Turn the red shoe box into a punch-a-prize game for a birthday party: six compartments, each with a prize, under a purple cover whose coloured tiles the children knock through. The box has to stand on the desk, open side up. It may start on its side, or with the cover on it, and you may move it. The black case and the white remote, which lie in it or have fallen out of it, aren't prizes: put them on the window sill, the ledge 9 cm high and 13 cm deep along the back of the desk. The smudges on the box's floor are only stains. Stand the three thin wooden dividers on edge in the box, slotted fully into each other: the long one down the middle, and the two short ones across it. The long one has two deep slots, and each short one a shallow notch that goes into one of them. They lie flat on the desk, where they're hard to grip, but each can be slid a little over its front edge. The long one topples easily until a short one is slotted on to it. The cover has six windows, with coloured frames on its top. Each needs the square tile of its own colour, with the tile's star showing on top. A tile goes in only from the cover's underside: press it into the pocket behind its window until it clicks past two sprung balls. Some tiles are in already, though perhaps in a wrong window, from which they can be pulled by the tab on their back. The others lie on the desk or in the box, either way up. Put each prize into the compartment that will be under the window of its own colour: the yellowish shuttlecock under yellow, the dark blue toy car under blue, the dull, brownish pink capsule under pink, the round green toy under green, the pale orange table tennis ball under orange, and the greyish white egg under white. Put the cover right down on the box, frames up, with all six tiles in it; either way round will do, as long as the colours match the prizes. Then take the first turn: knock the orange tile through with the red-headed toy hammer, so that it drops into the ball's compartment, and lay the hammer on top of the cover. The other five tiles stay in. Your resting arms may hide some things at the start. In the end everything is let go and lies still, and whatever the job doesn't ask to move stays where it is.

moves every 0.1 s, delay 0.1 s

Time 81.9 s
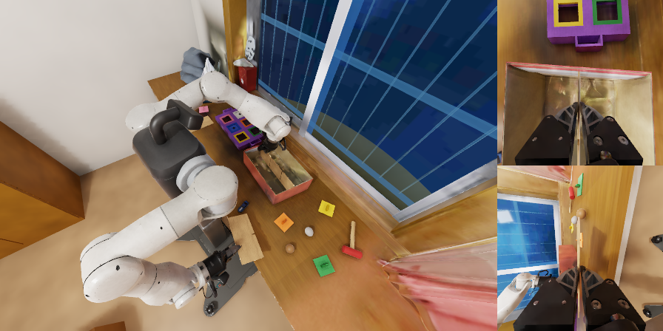C556 R490711290577527558478596484003e424617260 L526706410490598519587500549003e466604412

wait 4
L500504500
L500507500
L500505500
L500504500
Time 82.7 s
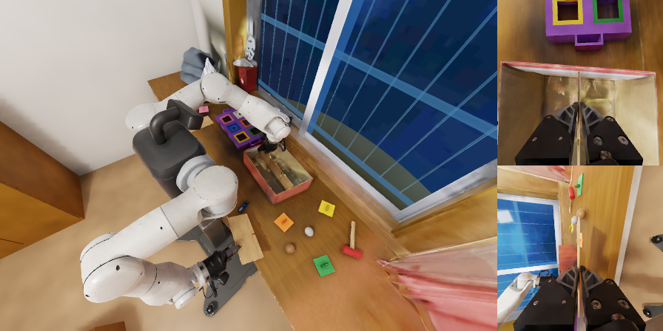C556 R490711290577527558478596484003e424617260 L526707411490598519587500549003e466605412

L500506500
L500508499
L500505500
L500504500
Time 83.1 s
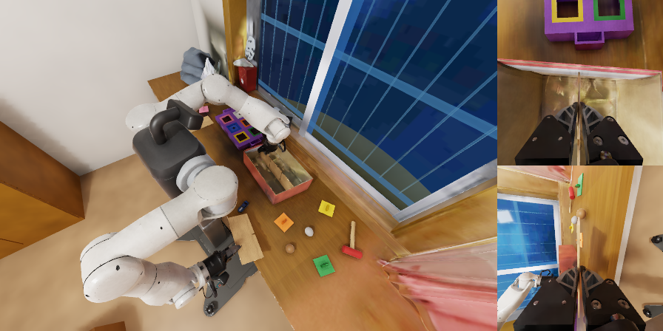C556 R490711290577527558478596484003e424617260 L526709411490598519587500549003e467607412

L500503500
L500503500
L499503499
L499503499
L499503499
L499503499
L500503499
L500503499
L499503499
L499503499
L499503499
L499503499
R504498505500497498498e502502498 L499503499
R516492518501490493498e508510491 L499503499
R533482536503480485498e517521482 L499503499
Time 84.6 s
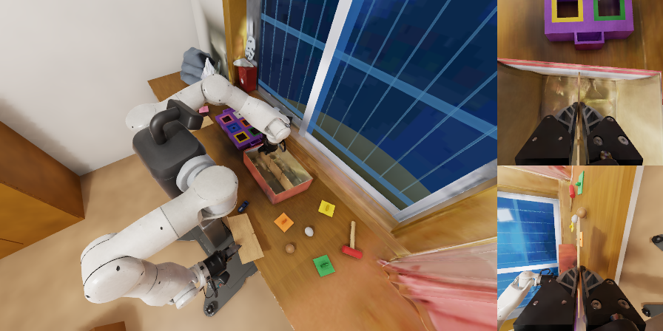C556 R492710292575526560480597483003e425618259 L526709411489598519587499550003e467607412

R545470553504471476498e527533475 L499503499
R548458567505463468498e538542472 L499503499
R543447575504458461498e550547472 L499503499
R534439576502455453498e561549475 L499503499
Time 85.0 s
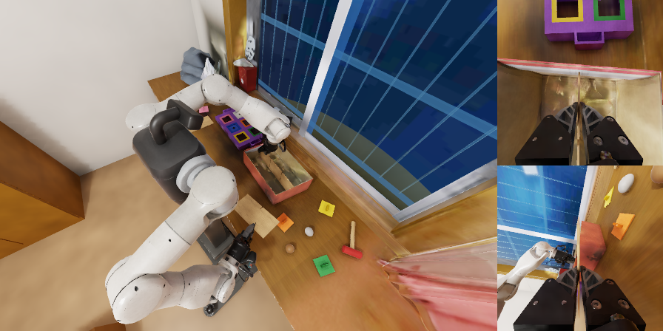C556 R509695318538497592530595490003e441633248 L526709411489598519587499550003e467607412

R522435572500454447498e570548482 L499503499
R513436564498455442498e578543489 L499503499
R507442553496458437498e583535497 L499503499
R506449541494463434498e584524504 L499503499
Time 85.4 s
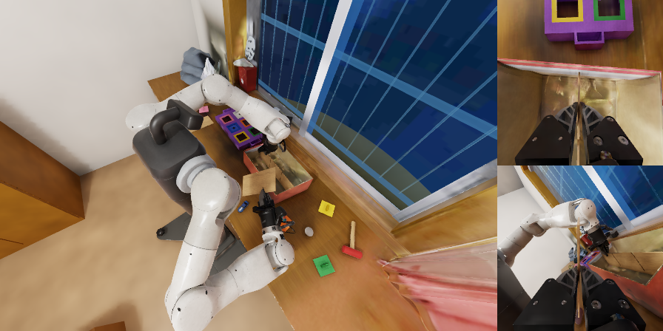C556 R514674341476496597581554522003e466648243 L526709411489598519587499550003e467607412

R510455532494470434498e580511509 L499503499
R516458525494476436498e574500513 L499503499
R520460519494482439498e565492514 L499503499
R522460514495488445498e554486514 L499503499
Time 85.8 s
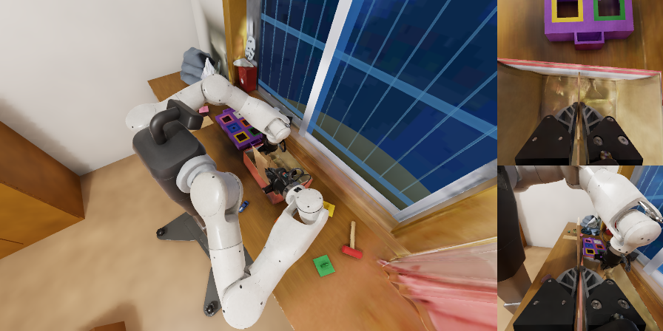C556 R520656354459548577576471559003e499651246 L526709411489598519587499550003e467607412

R520463510497492455498e541484512 L499503499
R516469507498495466498e529485509 L499503499
R509480504500498480498e516490505 L499503499
R503491502500499492498e506497502 L499503499
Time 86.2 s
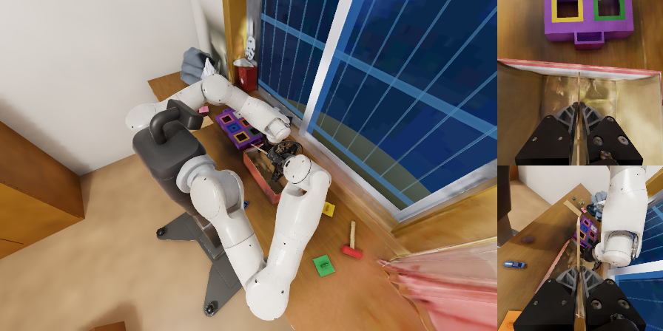C556 R527646357480566573551444565003e513646250 L526709411489598519587499550003e467607412

R501498501 L499503499
L499503499
L499503499
L499503499
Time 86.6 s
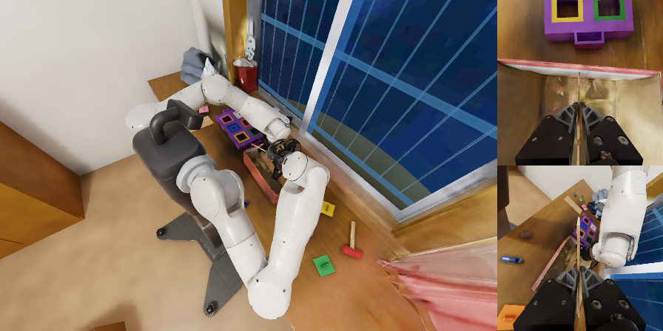C556 R527644357482566573548441566003e515644251 L526709411490598519587499550003e467607412

L499503499
L499503499
L499503499
L499503499
L499503499
L499503499
L499503499
L499503499
L499503499
R501502500499500499498e501498500 L499503499
R504508502496498495498e507490500 L499503499
R508516504491495490498e515479502 L499503499
R511522506487493486498e522469505 L499503499
R513527508484490483498e527461509 L499503499
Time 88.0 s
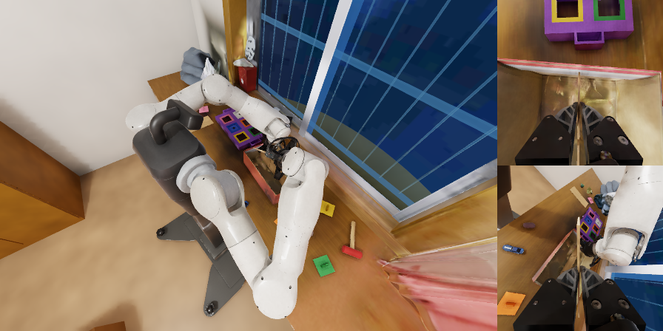C556 R530649358487574566538443573003e518639252 L526709411490598519587499550003e467607412

R515531508482486480498e530455515 L499503499
R515533509480483479498e531453522 L499503499
R513533510480481479498e531453530 L499503499
R511532511480479479498e528457536 L499503499
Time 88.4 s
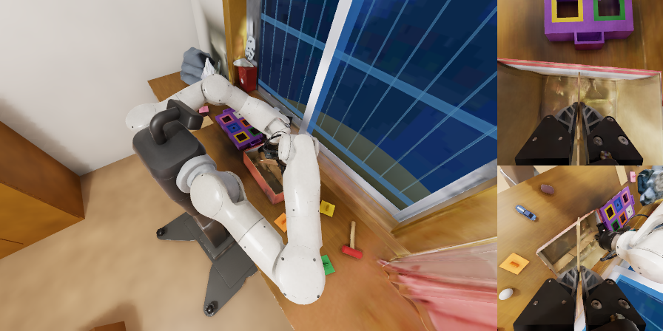C556 R537661362501590543506457590003e530622259 L526709411490598519587499550003e467607412

R509531511481478480498e525460540 L499503499
R507528511483478481498e520465541 L499503499
R504524511485479484498e515472539 L499503499
R501521509488482488498e511479535 L499503499
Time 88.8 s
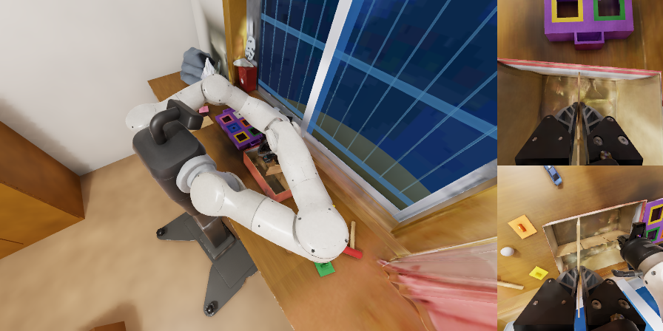C556 R541672367519596522468485593003e540606274 L526709411490598519587499550003e467607412

R500516507491486491498e507486527 L499503499
R499511504494491495498e504492517 L499503499
R499505501498497499498e502497507 L499503499
R499502500 L499503499
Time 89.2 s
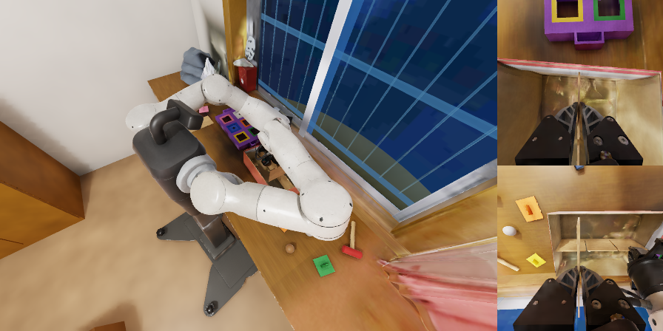C556 R541677369527595515451500587003e543601284 L526709411490598519587499550003e467607412

L499503499
L499503499
L499503499
L499503499
L499503499
L499503499
L499503499
L499503499
L499503499
L499503499
L499503499
L499503499
R498500506500499498498 L499503499
R496500511501499497498 L499503499
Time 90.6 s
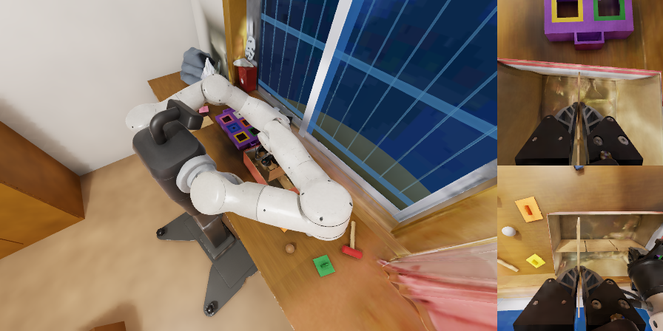C556 R541677370527595515451500587003e543600286 L526709411490598519587499550003e467607412

R495500514502499496498 L499503499
R494500514502499496498 L499503499
R496500509e499488513 L499503499
R497504503e498491507 L499503499
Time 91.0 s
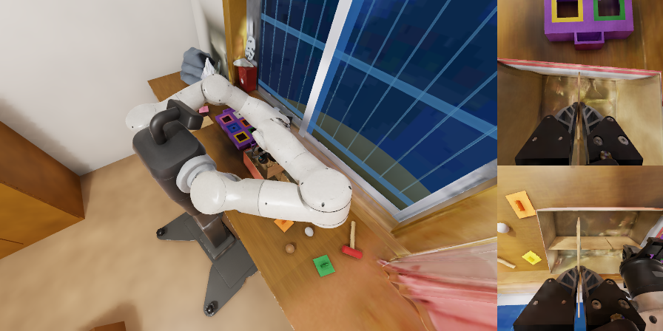C556 R539677375531593518451500587003e543597291 L526709411490598519587499550003e467607412

R498508498 L499503499
R495508497 L499503499
R493506496 L499503499
R498503499498500503498 L499503499
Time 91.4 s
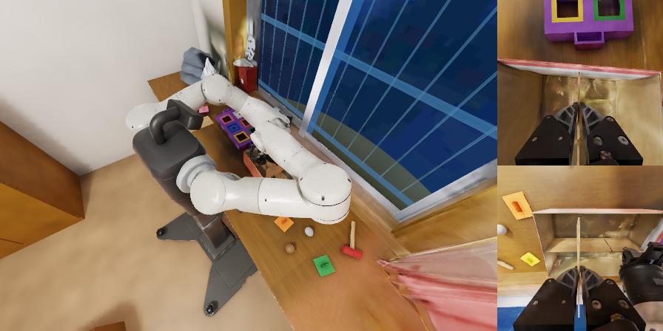C556 R537680374532593518451500587003e543596292 L526709411490598519587499550003e467607412

R502502501497500506498 L499503499
R505504502498500504498 L499503499
R504507502e500496505 L499503499
R503508501e500496506 L499503499
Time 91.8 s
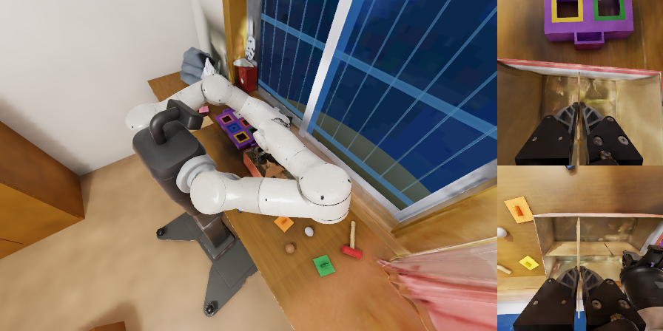C556 R537681374526595516450500587003e543596293 L526709411490598519587499550003e467607412

R503507500 L499503499
R502504501 L499503499
R501504500 L499503499
R502505501 L499503499
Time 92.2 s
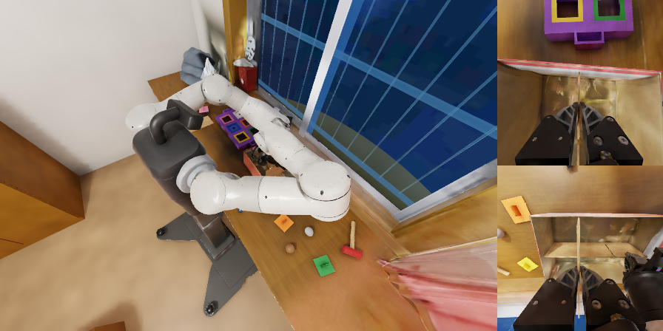C556 R538684374526595515450500587003e543595294 L526709411490598519587499550003e467607412

R502506500 L499503499
R502506500 L499503499
R501505500 L499503499
R501505500 L499503499
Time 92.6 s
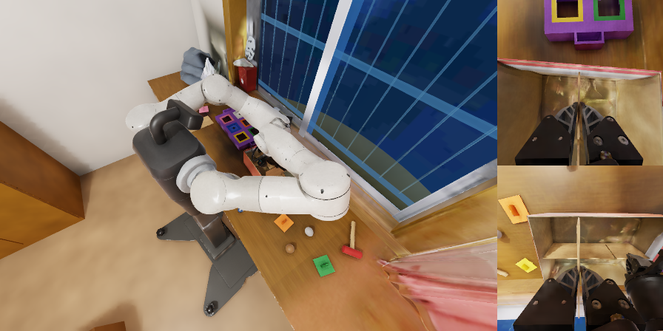C556 R538686374526595515450500587003e544596295 L526709411490598519587499550003e467607412

R501505501 L499503499
R501505500 L499503499
R502504500 L499503499
R502504500 L499503499
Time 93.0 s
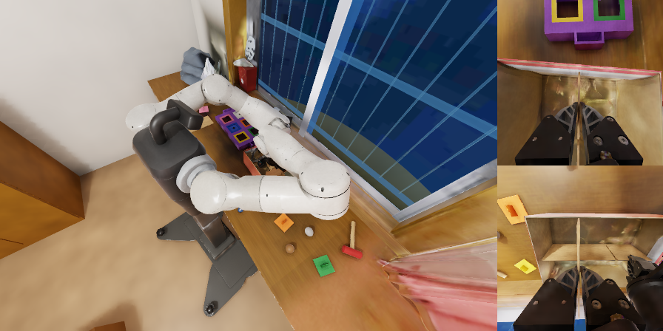C556 R538688374526595515450500587003e544596296 L526709411490598519587499550003e467607412

R502505501 L499503499
R502505501 L499503499
R501505500 L499503499
R501504500 L499503499
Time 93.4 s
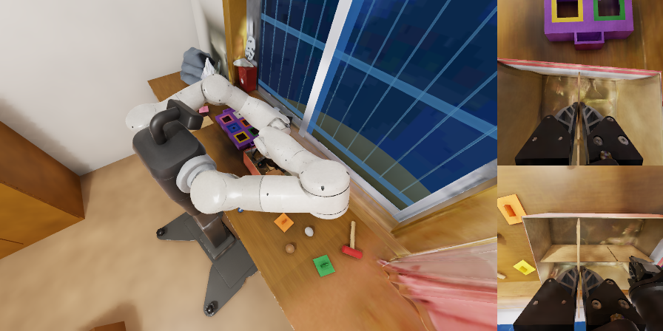C556 R538689374526595515450500587003e544597296 L526709411490598519587499550003e467607412

R501503500 L499503499
R501502501 L499503499
R502501501 L499503499
R502500500 L499503499
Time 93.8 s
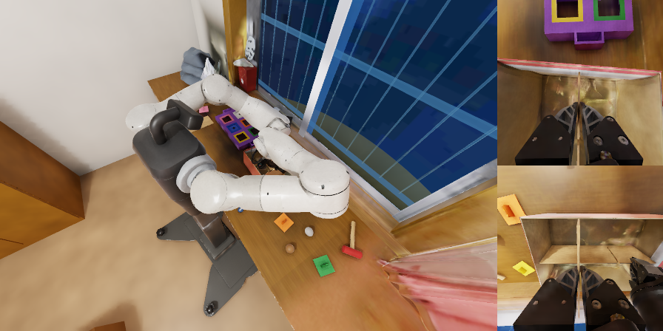C556 R537690374526595515450500587003e545597297 L526709411490598519587499550003e467607412

L499503499
L499503499
L499503499
L499503499
L499503499
L499503499
L499503499
L499503499
L499503499
L499503499
R500506500 L499503499
R500511500 L499503499
R499513500 L499503499
R499512500 L499503499
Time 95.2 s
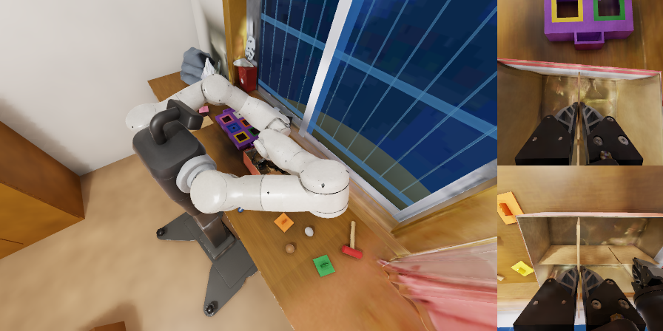C556 R538693375527595516450500587003e545598298 L526709411490598519587499550003e467607412

R499512500 L499503499
R499511499 L499503499
R499510499 L499503499
R499509500 L499503499
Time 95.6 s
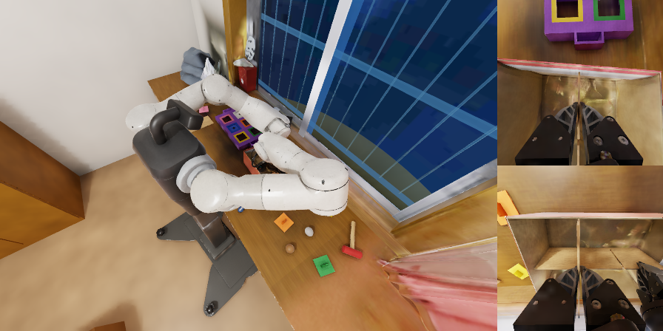C556 R538697375527595516450500587003e546599299 L526709411490598519587499550003e467607412

R499509500 L499503499
R499508499 L499503499
R499507499 L499503499
R499506499 L499503499
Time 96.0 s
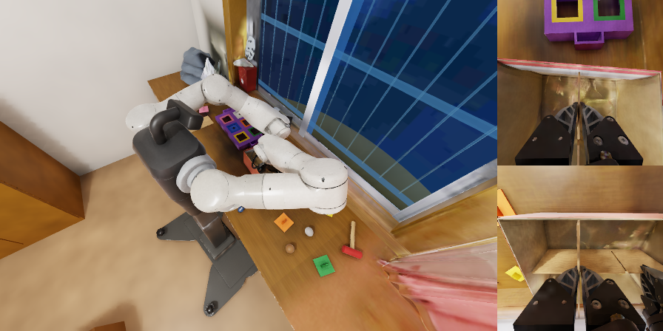C556 R538700375527595516450500587003e546600301 L526709411490598519587499550003e467607412

R499506500 L499503499
R499506500 L499503499
R499506499 L499503499
R499505499 L499503499
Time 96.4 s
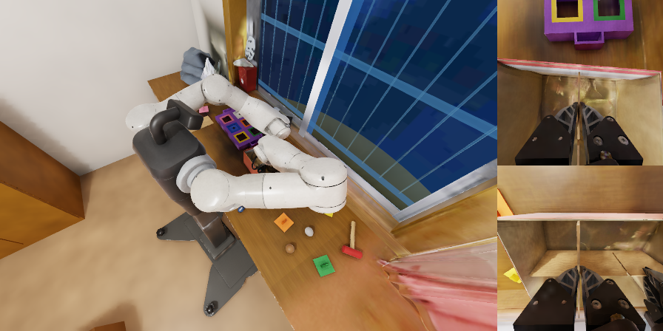C556 R538701375527595515450500587003e546601301 L526709411490598519587499550003e467607412

R499505499 L499503499
R499506500 L499503499
R499506500 L499503499
R499506499 L499503499
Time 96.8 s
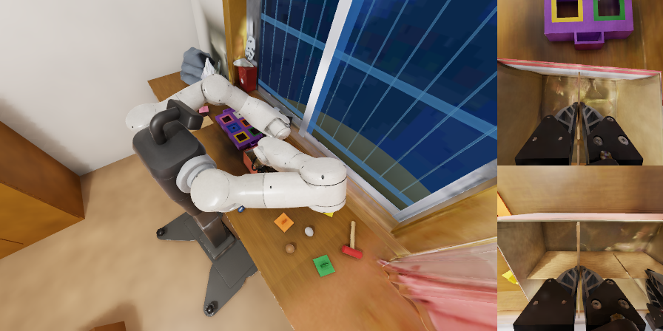C556 R538703375527595515450500587003e547602302 L526709411490598519587499550003e467607412

R499506499 L499503499
R499506499 L499503499
R499504500 L499503499
R499502500 L499503499
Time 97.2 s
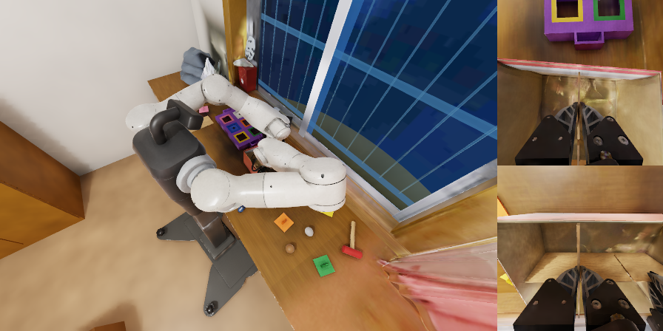C556 R538705375527595516450500587003e547602303 L526709411490598519587499550003e467607412

L499503499
L499503499
L499503499
L499503499
L499503499
L499503499
L499503499
L499503499
L499503499
L499503499
L499503499
L499503499
R500502500 L499503499
R500504500 L499503499
R501505500 L499503499
R501505500 L499503499
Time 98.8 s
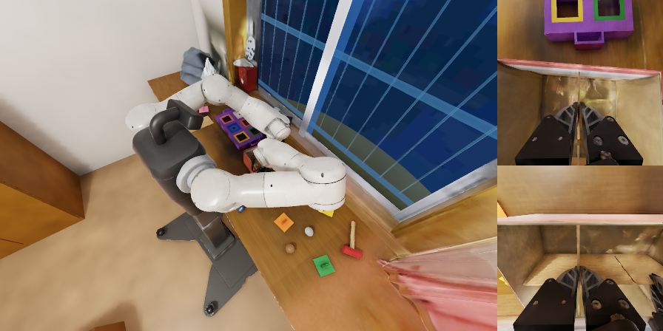C556 R538706375527595515450500587003e547603304 L526709411490598519587499550003e467607412

R500504500 L499503499
R500503500 L499503499
R501503500 L499503499
R500504499 L499503499
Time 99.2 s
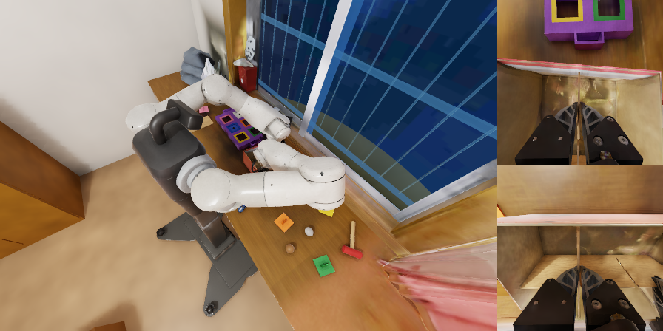C556 R538708375527595515451500587003e547603304 L526709411490598519587499550003e467607412

R500503499 L499503499
R500503500 L499503499
R500504500 L499503499
R500505499 L499503499
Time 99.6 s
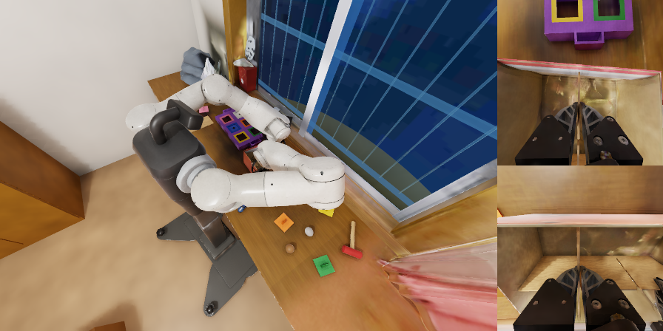C556 R538709375527595515451500587003e547604305 L526709411490598519587499550003e467607412

R500504499 L499503499
R499503499 L499503499
R499502498 L499503499
R499502498 L499503499
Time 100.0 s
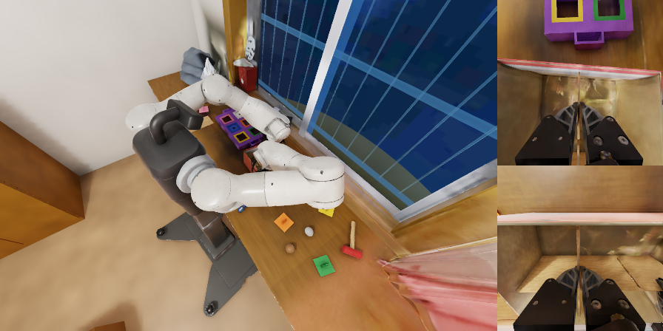C556 R538709375527595516451500587003e547604305 L526709411490598519587499550003e467607412

R499502498 L499503499
R499502498 L499503499
R499502498 L499503499
R498502498 L499503499
R498502498 L499503499
R499502498 L499503499
R499502498 L499503499
R498502498 L499503499
R498502498 L499503499
R498502498 L499503499
R498501498499500500518 L499503499
R498500498499500500518 L499503499
R499493499500500500513 L499503499
R500486500 L499503499
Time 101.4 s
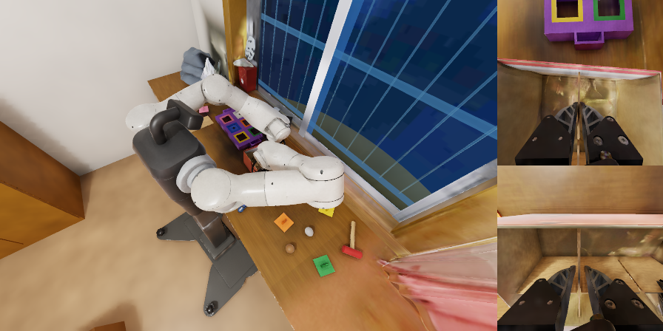C556 R538709374527595515451500587019e547604305 L526709411490598519587499550003e467607412

R500483501 L499503499
R500483501 L499503499
R500483501 L499503499
R501483502 L499503499
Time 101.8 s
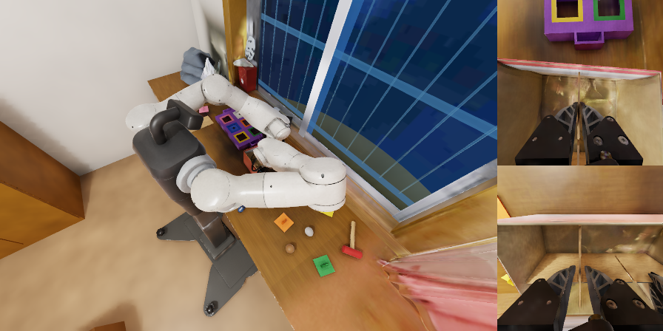C556 R538704374527595515451500587019e547602302 L526709411490598519587499550003e467607412

R500483502 L499503499
R500483501 L499503499
R500483501 L499503499
R500482501 L499503499
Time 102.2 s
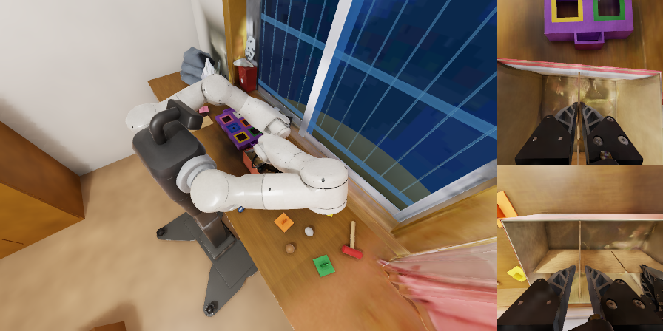C556 R538698374527595515451500587019e546600300 L526709411490598519587499550003e467607412

R500488501 L499503499
R501495501 L499503499
L499503499
L499503499
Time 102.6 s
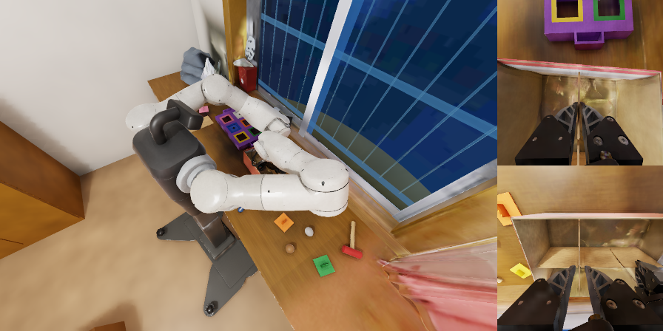C556 R538695374527595515451500587019e545599298 L526709411490598519587499550003e467607412

L499503499
L499503499
L499503499
L499503499
L499503499
L499503499
L499503499
L499503499
L499503499
L499501499500500500517
L499499499500500500517
L499486499499500501513
L500474500
L501463500
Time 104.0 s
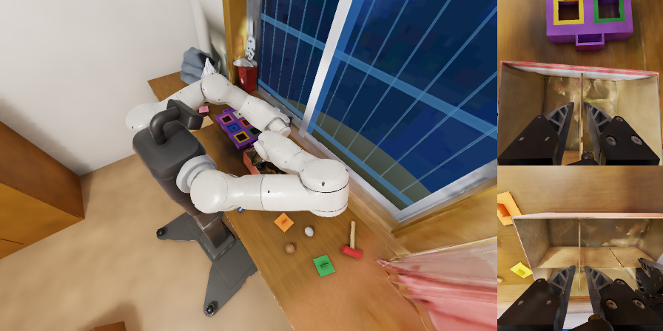C556 R538694374527595515451500587019e545599298 L526706411489597519587500549018e466605411

L499458499
L500473499
L500491500
L498501499
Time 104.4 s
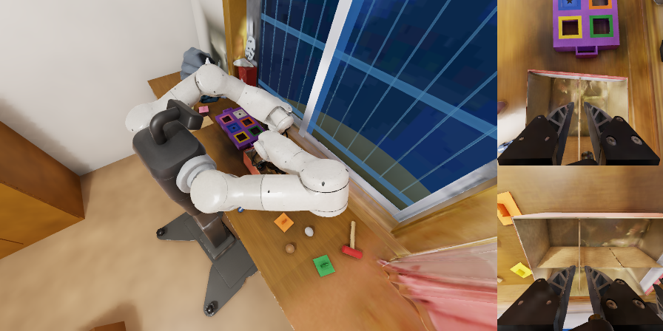C556 R538694374527595515451500587019e545598298 L526694411489597520587499550019e464597411

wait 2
R502500502e499498501
R510499506501496500500e497492501
R521499509502492500500e494485499
R532497508502490500500e491479497
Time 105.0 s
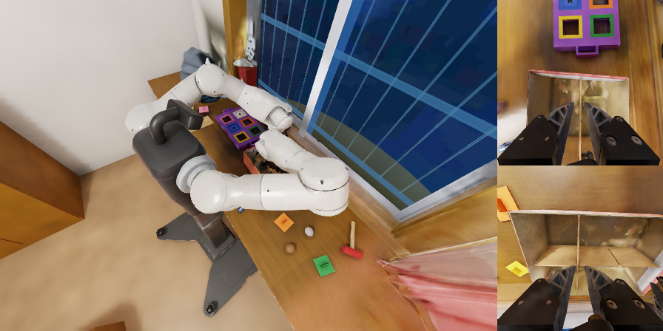C556 R541694377525595519444498583019e544595298 L526694411489598519587500549019e464597411

R539494503501490501500e488475496
R544489495500491501500e485472494
R545485485499493503500e483471492
R544481475498496504500e481472489
